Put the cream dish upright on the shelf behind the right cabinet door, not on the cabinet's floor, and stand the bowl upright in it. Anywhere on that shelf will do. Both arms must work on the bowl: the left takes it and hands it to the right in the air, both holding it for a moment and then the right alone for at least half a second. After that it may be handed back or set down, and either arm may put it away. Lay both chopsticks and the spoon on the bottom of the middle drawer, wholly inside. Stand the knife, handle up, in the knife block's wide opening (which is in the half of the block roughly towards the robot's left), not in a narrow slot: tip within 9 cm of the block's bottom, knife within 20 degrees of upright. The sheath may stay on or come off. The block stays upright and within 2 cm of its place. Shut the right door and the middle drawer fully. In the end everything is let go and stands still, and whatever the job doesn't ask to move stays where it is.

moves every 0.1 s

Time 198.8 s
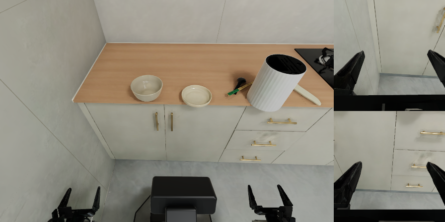C547 R587663298500498600600497499106 L417665297496502600600498504106

R500489503498499501500
R499478506496498502500
R496463516493496503489
R494456524490495503489
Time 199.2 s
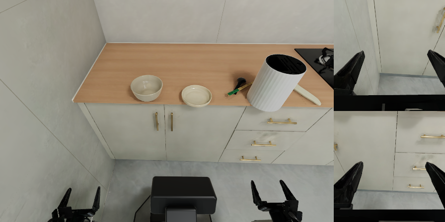C547 R587653301499501600600500501100 L417665297496502600600498504106

R490457535489495503486
R486462542489494502491
R483470547488496501489
R475474550488494500493
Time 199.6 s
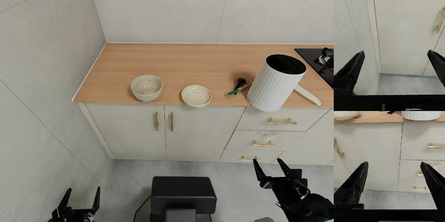C547 R583636315493512599600505506085 L417665297496502600600498504106

R472483545490494499490
R476492540492496499493
R476495536493496499500
R475497535493497499493
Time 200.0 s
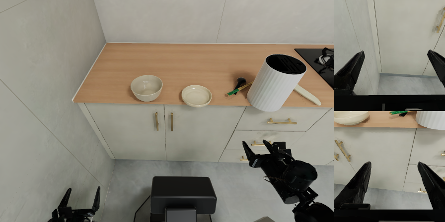C547 R575631329489520597599505510076 L417665297496502600600498504106

R473497535494498499494
R472500534494497499500
R470502533495497499494
R470504532495498498494
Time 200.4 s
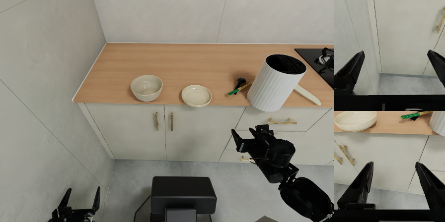C547 R565629340487525596599506512068 L417665297496502600600498504106

R468506531495497498500
R467508530495497498494
R467511528495498498494
R466512527495498498500
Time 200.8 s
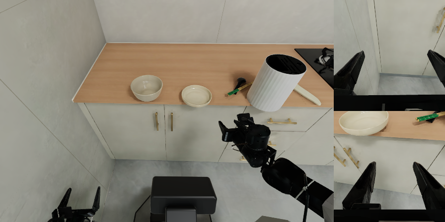C547 R555630351485530594599505514061 L417665297496502600600498504106

R465514526496497498495
R464515524496497498495
R464517523496498498500
R464518521496498498495
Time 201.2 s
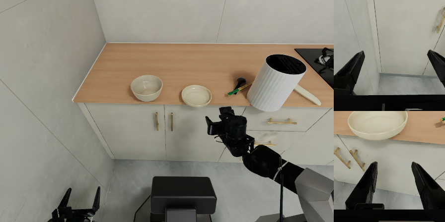C547 R543633359483534593599505516056 L417665297496502600600498504106

R463521520496498497495
R463521519496498497500
R463522517497497497495
R463524515497498497495
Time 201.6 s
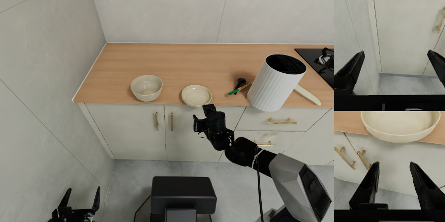C547 R531639366482537591598503518050 L417665297496502600600498504106

R463525514497498497500
R463526512497498498495
R464528510497498498500
R466528509497498497500
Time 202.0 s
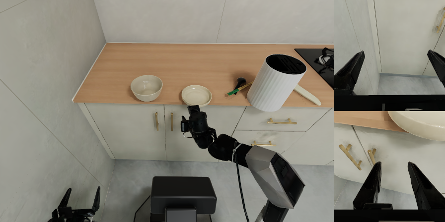C547 R518646370481540590598502519045 L417665297496502600600498504106

R467528512497498497500
R468529514498498497500
R475526512498499498500
R480525514498499498500
